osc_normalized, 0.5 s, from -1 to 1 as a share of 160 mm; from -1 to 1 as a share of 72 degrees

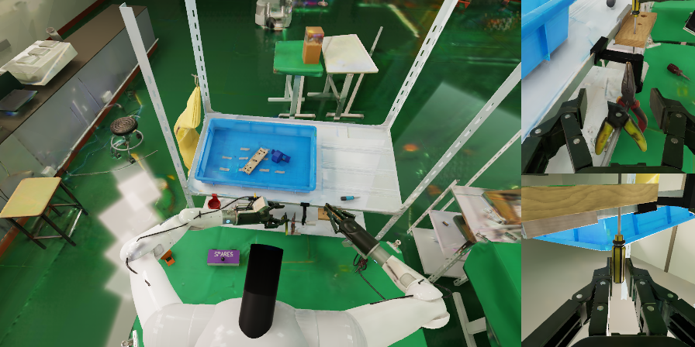R 520 -287 325, 76 65 -1, -65 76 -4, 13. L 511 -108 276, 30 -90 -31, -95 -30 -5, 65. Camera -117 1 1281, 65 1 -76, 4 -100 3

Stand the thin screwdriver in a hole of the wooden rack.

[0.003, -0.004, -0.075, 0.000, 0.000, 0.000, 1.00, 0.000, 0.000, 0.000, 0.000, 0.000, 0.000, -0.38]
